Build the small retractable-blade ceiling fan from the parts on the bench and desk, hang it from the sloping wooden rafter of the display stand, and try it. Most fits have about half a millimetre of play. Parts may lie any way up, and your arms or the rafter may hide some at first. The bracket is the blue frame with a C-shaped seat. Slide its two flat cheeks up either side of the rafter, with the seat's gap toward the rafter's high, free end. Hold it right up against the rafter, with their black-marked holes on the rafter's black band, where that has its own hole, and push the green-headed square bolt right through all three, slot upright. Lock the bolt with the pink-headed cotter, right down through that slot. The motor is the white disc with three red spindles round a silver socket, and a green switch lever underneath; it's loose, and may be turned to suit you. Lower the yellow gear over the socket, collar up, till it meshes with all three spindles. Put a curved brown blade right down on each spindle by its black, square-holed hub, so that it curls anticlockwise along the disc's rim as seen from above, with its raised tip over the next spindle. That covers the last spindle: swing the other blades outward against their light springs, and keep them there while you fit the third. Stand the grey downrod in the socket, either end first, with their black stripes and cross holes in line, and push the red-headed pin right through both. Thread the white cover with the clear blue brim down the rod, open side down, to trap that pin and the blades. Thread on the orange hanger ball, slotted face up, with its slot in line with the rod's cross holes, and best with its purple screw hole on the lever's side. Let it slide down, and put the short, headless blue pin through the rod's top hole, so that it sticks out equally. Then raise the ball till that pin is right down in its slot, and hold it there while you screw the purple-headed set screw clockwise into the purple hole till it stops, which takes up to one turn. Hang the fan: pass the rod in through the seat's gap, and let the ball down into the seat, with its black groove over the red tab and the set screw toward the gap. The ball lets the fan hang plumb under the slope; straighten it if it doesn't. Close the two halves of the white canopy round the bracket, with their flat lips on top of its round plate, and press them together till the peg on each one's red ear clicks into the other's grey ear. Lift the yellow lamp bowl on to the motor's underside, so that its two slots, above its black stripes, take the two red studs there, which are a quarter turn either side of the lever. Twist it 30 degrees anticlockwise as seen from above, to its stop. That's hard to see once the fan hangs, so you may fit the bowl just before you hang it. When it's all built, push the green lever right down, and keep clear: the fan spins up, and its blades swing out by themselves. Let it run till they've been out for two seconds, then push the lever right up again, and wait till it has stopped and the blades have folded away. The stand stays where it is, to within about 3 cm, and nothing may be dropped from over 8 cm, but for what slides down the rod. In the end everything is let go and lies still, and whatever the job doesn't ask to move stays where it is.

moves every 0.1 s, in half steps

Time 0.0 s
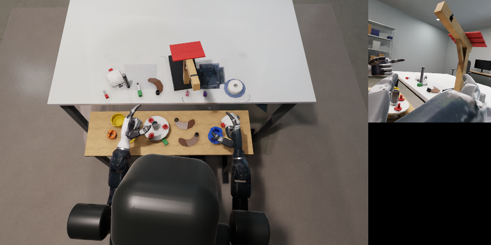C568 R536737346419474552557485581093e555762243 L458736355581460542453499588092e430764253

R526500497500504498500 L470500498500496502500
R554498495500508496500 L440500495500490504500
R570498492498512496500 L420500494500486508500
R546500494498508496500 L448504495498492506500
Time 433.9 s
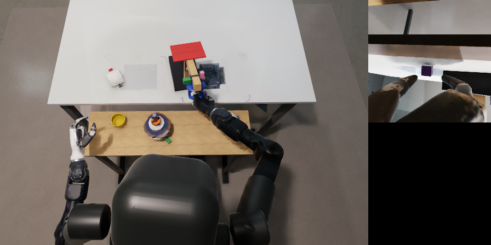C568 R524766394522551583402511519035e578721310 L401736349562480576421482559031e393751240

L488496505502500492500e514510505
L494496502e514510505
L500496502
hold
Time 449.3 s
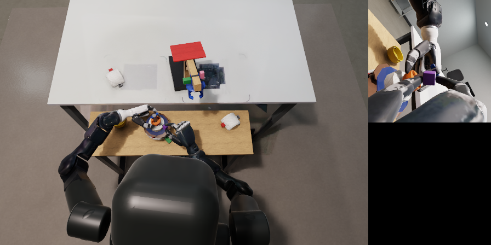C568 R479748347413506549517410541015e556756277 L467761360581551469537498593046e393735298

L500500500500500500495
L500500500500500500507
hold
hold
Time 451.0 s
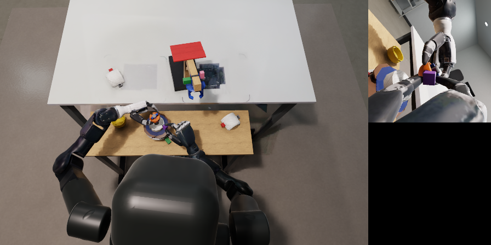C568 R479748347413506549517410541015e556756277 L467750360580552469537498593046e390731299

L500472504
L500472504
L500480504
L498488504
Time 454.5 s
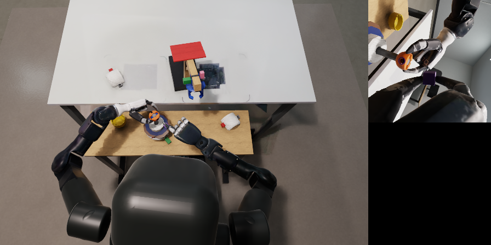C568 R482728341422522558463408486015e577743288 L467747360580552470537498593046e389730300

R510498499529502472490
R508504500529502472490
R508508502529502472490
R506518504527502473490
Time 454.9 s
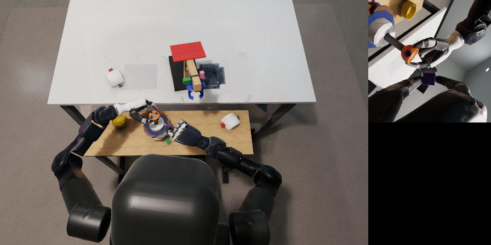C568 R483730340426524563447421469015e581740290 L467747360580552470537498593046e389730300

R506520506529502472490
R503528510529502472490
R503532514529502472490e500494506
R495538516529502474490e492500506
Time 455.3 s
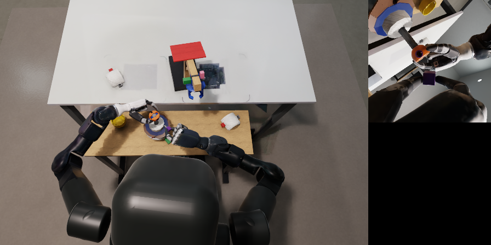C568 R483737341432525569433441455015e582737292 L467747360580552469537498593046e389730300

R489542515527502477490
R483540517523502479490
R479526521519500485490
R479516523515500489490
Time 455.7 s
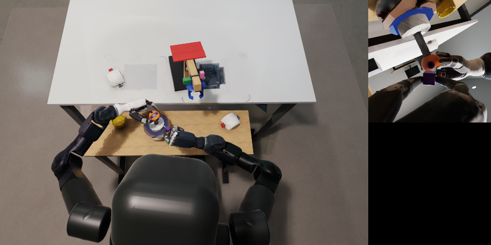C568 R481745344436524573425458448015e580737294 L467747360580552469537498593046e389730300

R481512521512500491490
R487506513508500494490
R489498513506500498490
R489496513e484506503
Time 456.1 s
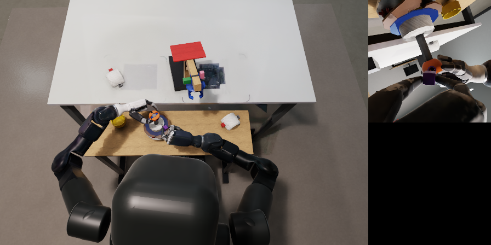C568 R479747346437524574424464447015e577737296 L467747360580552469537498593046e389730300

R489494517e482508503
R487496513
R487500511502500498490
R489498511
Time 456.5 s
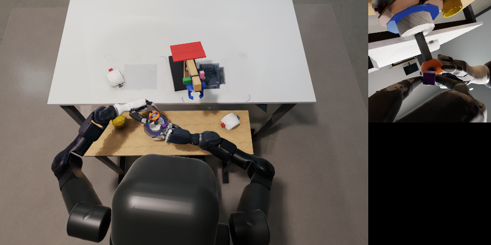C568 R477747348437523574423464447015e574738296 L467747360580552469537498593046e389730300

R492496508
R496496506
R498496504
R500498502
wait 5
R496500504498500502490
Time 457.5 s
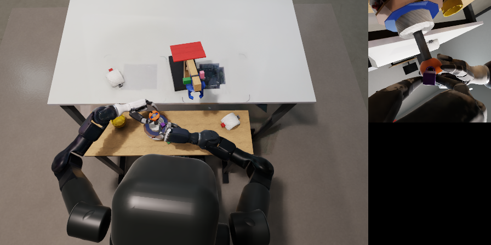C568 R476747349437523574423465446015e573738297 L467747360580552469537498593046e389730300

R492500508
R491498511496500502490
R488496509
R488496507
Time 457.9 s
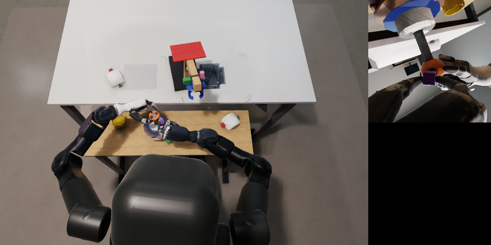C568 R475747351438524575423464447015e571738298 L467747360580552469537498593046e389730300

R490496505
R490496505
R490498507
R490498507
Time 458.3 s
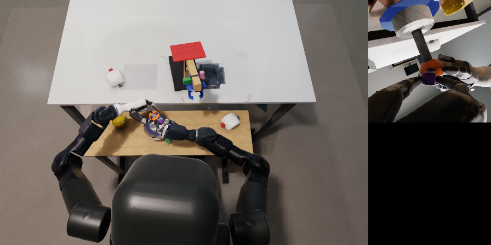C568 R473747353438524574423464447015e570738300 L467747360580552469537498593046e389730300

R492496506
R492496506
R492498506
R494498504
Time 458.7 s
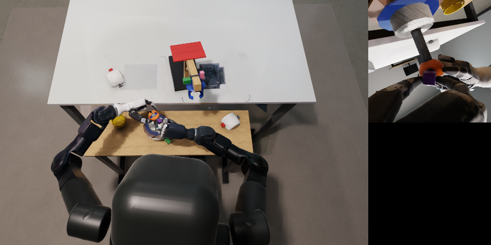C568 R472747353437524574423464447015e568738300 L467747360580552470536498593046e389730300

R496498502
hold
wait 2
R498496502
hold
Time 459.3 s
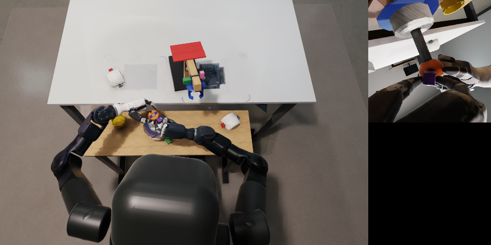C568 R472747354437524574424463447016e568738301 L466747360580552470536498593046e389730300

R494498504496498502490
R490498507494498504490
R492500504492498506490
R494502500490498509490 L504500496
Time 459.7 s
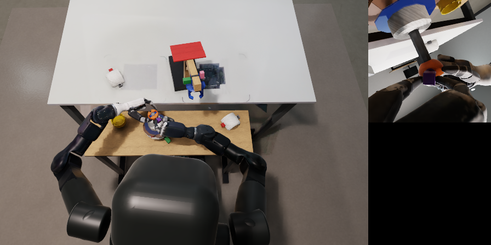C568 R472747355435525572426459448016e567738301 L466746361580552471535497594046e389729300

R496502500492498508490 L506500494
R498504500492498508490 L506500494
R498504498490498509490 L506500494
R498504498490498509490 L506500494
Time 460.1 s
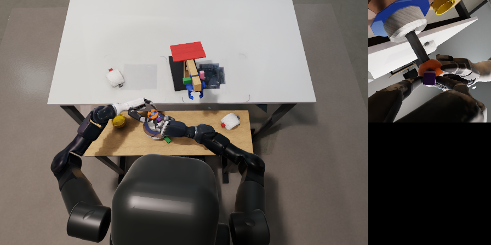C568 R471747355433525570429452449016e566739301 L466746361580552471535497594046e389729300

R498504498492498508490 L506500494
R498504498492498506490 L506500494
R498504500490498507490 L506500494
R498504500490498509490 L506498494
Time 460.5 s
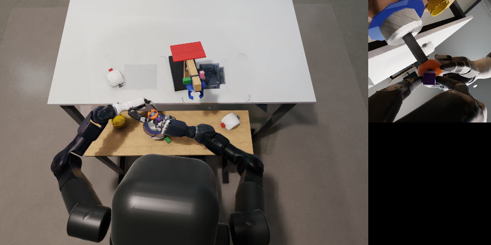C568 R471747355430525567433445450015e565740300 L466746361580552471535497594046e389729300

R498502500492504508490 L504500494
R496502500494508506490 L504500496
R498502498492510506490 L504500496
R498502498492510506490 L506500494
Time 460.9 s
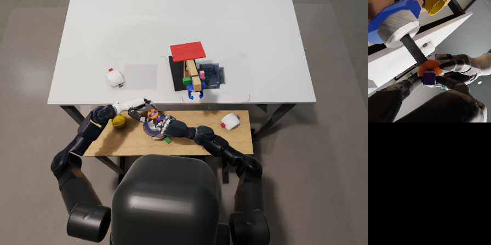C568 R471747354432524569433441455015e564742298 L466746361580552471535497594046e389729300

R498502498492510506490 L506500494
R498502498492510508490 L504500496
R498502500492504508490 L504498496
R496500502492498508490 L504500494
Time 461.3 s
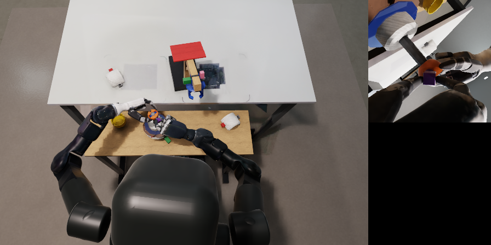C568 R471747354433524570435435460015e563744296 L466746361580552471535497594046e389729300

R496500502494494506490 L504500496
R498500502494494506490 L504498496
R498498502496498504490 L504500496
L504500496
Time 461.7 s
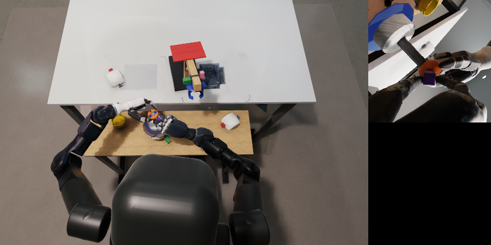C568 R471747354430524567439432460015e562744296 L466746361580552471535497594046e389729300

L504498496
L504500496
L504500496
L504500496
L504500496
L504500496
L504500496
L504498496
L504500496
L504500496
L504500496
R498500500494500506490 L504500496
R498504500489500511490 L504498496
R498504500489502513490 L504500496
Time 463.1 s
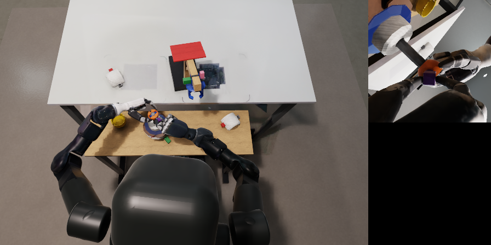C568 R471747355429523566442427463015e561744296 L466746361580552471535497594046e389729300

R498502500489502513490 L504500496
R498504500487502513490 L504498496
R498502500487500513490 L504498496
R498502500492500508490 L504500496
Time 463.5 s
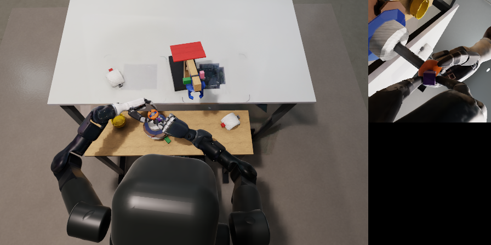C568 R472747355427522565448420469015e559746294 L466747361580552471535497594046e389729300

L504500496
L504500496
L504498496
L504500496
L504500496
L504500496
L504498496
L504498496
L504500496
L504500496
L504498496
L504500496
R498502500489502511490 L504500496
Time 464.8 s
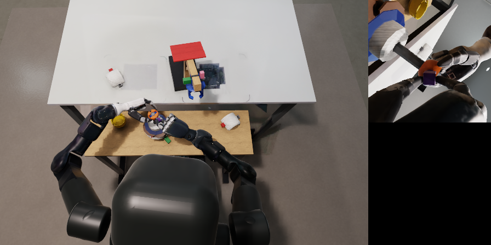C568 R472747355426522564450419470015e558747294 L466747361580552471535497594046e389729300

R498502500477502523490 L504500496
R498504498473502527490 L504500496
R496504498475500527490 L502498496
R496502498474500529490 L502498496
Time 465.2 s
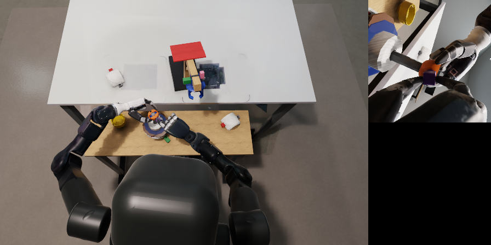C568 R472747355423519561465407485015e555749290 L466747361580552471536497593046e389729300

R496502500474502529490 L502498496
R500504496483502517490 L502498496
R504504492494502506490 L502498496
R508502492 L502498498
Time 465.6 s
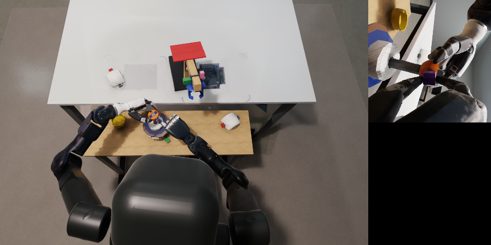C568 R472748354422516560475403494015e552752288 L466747361580552470536498593046e389729300

R510502491496500502490
R508502496
R504502498
L496500504
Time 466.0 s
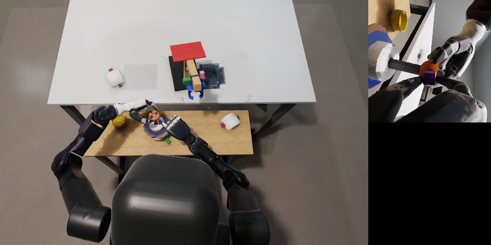C568 R473748353422516560476403495015e553752287 L467747360580552469537498593046e389730300

L496500502
L496500502
L496500502
L496500502
L496500502
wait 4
R498500502492500508490
R494500504485502519490
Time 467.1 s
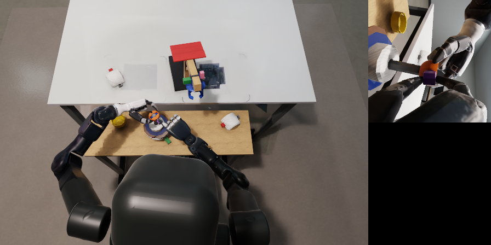C568 R473747353421516559480402499015e552752286 L467746360580552469537498593046e389730300

R494500504479502525490
R496502502477502525490
R498504500477502525490
R498504500477502527490
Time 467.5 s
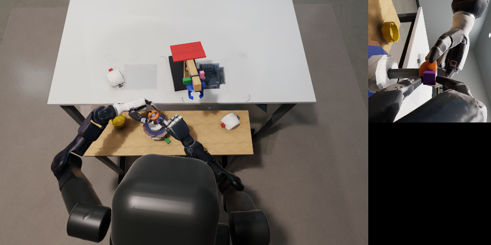C568 R472748354419511557497401514015e547755283 L467746360580552470537498593046e389729300

R496504500475502527490
R496504500475502525490
R496502498477500525490
R494502496477500525490
